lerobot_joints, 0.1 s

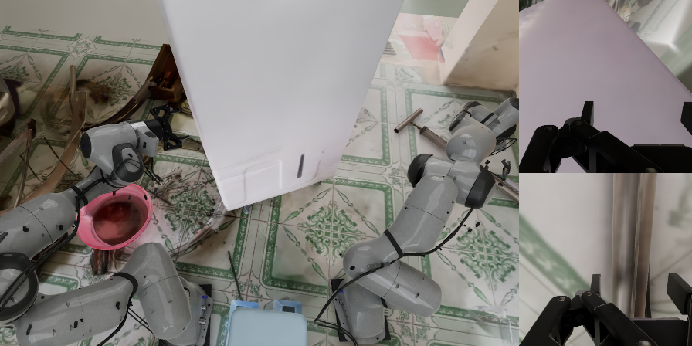R joints -33 63 -22 -58 22 119 86, 546 -867 35, 1 -1 -100, 62 -78 2, 71. L joints -64 -54 74 -150 12 166 93, 544 287 336, 60 -60 -53, 78 27 57, 89. Camera -147 34 1214, 48 -1 -88, -4 -100 -1
{"right_j1.pos": -33.5, "right_j2.pos": 63.5, "right_j3.pos": -22.1, "right_j4.pos": -58.3, "right_j5.pos": 22.3, "right_j6.pos": 118.8, "right_j7.pos": 85.8, "right_grip.pos": 80, "left_j1.pos": -64.0, "left_j2.pos": -54.5, "left_j3.pos": 73.6, "left_j4.pos": -150.0, "left_j5.pos": 12.0, "left_j6.pos": 165.6, "left_j7.pos": 92.9, "left_grip.pos": 100}

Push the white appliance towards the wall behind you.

{"right_j1.pos": -33.5, "right_j2.pos": 64.1, "right_j3.pos": -21.7, "right_j4.pos": -58.7, "right_j5.pos": 22.3, "right_j6.pos": 118.8, "right_j7.pos": 85.0, "right_grip.pos": 80, "left_j1.pos": -64.5, "left_j2.pos": -55.5, "left_j3.pos": 74.1, "left_j4.pos": -149.5, "left_j5.pos": 12.3, "left_j6.pos": 164.6, "left_j7.pos": 93.3, "left_grip.pos": 100}
